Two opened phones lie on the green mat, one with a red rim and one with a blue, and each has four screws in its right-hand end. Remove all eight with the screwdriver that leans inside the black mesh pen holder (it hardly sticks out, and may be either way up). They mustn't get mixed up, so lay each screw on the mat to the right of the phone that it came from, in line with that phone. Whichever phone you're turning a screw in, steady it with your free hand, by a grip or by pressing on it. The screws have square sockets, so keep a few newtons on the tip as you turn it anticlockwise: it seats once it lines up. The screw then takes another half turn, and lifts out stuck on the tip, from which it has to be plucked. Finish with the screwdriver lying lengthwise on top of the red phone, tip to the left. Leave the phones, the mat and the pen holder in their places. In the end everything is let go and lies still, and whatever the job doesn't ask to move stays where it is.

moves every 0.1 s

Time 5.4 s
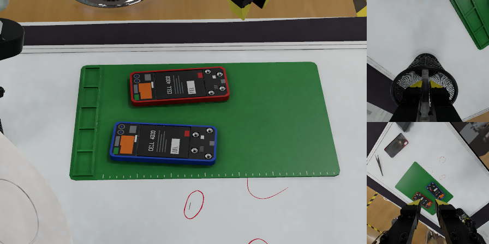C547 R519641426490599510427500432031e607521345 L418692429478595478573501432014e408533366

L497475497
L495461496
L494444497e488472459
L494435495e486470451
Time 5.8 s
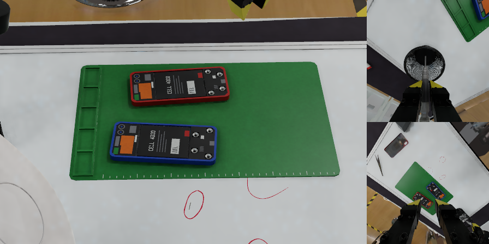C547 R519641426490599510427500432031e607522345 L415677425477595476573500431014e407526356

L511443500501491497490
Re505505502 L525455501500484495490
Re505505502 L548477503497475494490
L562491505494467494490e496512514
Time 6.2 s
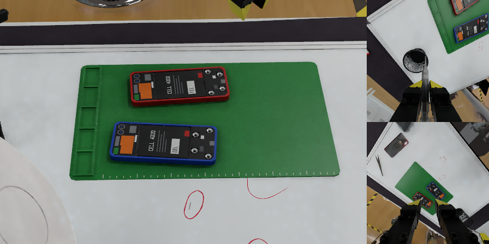C547 R519641426490599510427500432031e608522345 L428662424493595468591493459014e406521349

L569500505491467494490e496520525
L573500508490467493490
L570500507487467495490
L569502506484467497490
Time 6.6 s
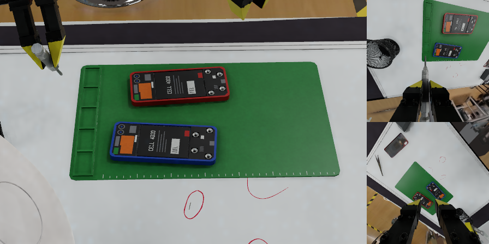C547 R519641426490599510427500432031e608522345 L457661426521587456598484514014e407528360

R497502499 L569503505482468498490e508524532
R494503499 L569504504481470498490e506526530
R486507499 L568505503481473498490
R479510499 L565507502480476499490
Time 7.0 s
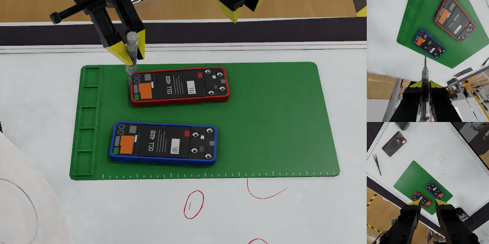C547 R515642426490599510426500433031e607523348 L484662427545573448580494560014e411537371

R475512498 L557514497486486499490
R474512497 L548521494493494499490
R476511498e492509521 L534517493497498499490
R479510498e495511520 L523513492
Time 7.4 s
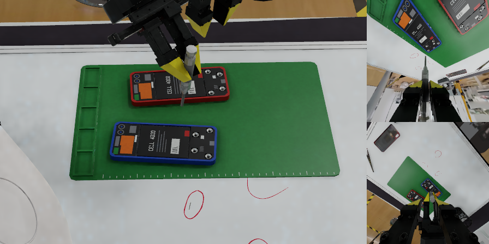C547 R506647425491599510426500432031e602524355 L501669426550567446573500568014e416544378

R486505500 L511506497
R493502500 L505501498e496506502
R498501501 L502499500e495504500
L501499502
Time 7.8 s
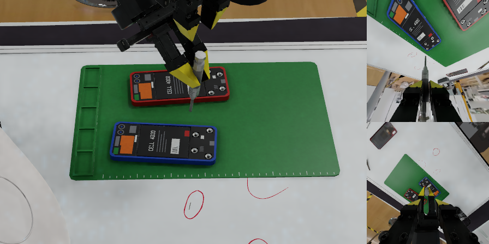C547 R503648425490599510427500432031e601526358 L503670425550567445574500568014e415545379

L500500502
hold
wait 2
R501505500500500499494
R502511499500500499494
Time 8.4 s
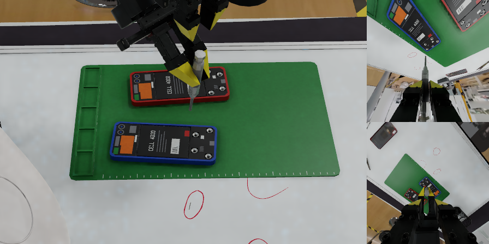C547 R503649425491599511427500432027e600526359 L503670425551567445574500568014e415545379

R502520499
R502526499
R501527499e500515516
R501525500e500515516
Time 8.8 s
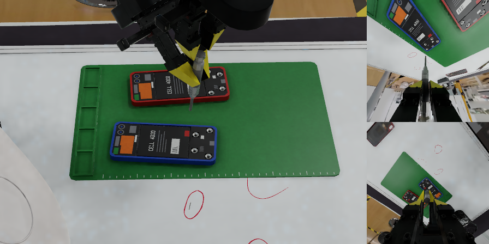C547 R503658425491599511427501432026e599529364 L503670425551567445574500568014e415545379

R499518501
R500514501
R500508501500500500475
R501504500500500500475
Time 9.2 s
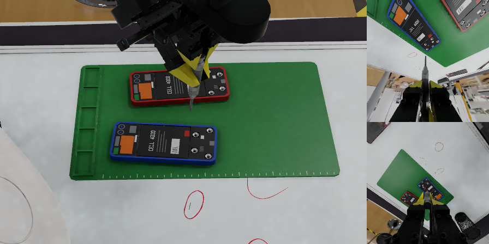C547 R503662426491599511427501432014e598532367 L503670425550567445574500568014e415545379

R501501499500500500487
R501501499500500500487
R501501499500500500487 L500500500500500500514
L500500500500500500508
Re505504501 L500505500500500500505
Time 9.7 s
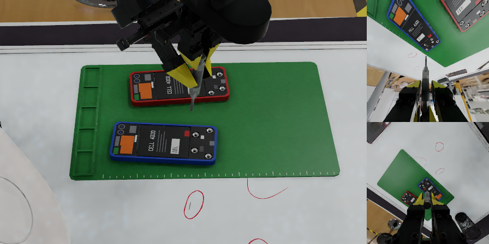C547 R503662426491599511427501432014e598532367 L503670426551567446574499568022e415546380

Re505504501 L499511501
L498512501
L498510501
L498505501500500501478
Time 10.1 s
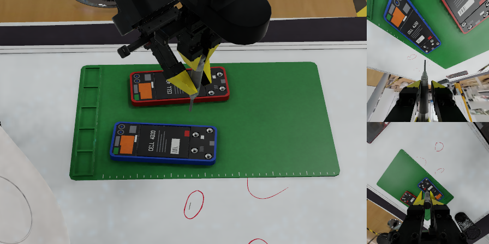C547 R503662426491599511427501432014e599533367 L503673426550567445574500568018e416547381

L499503500500500500478
L499501501500500500487
L498501501500499500487
R500500500500500500514 L498501501500499500487
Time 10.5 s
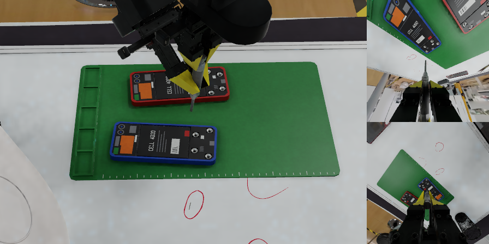C547 R503662426491599511427501432015e599533367 L503674426551567445574500568014e416547381

R500500500500500500508 L498502501
R499504501500500500505
R499509501
R500510501
